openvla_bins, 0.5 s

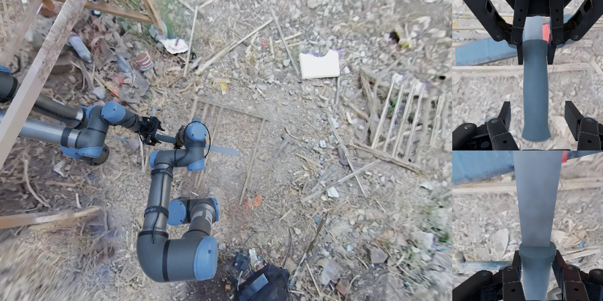R -258 -50 1164, -46 9 88, -21 96 -20, 35. L -331 -72 1134, 36 26 89, -21 96 -20, 60. Camera 1294, 0 -21 -98

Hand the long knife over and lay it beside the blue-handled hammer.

128 128 128 128 128 128 0 138 135 150 128 128 127 59
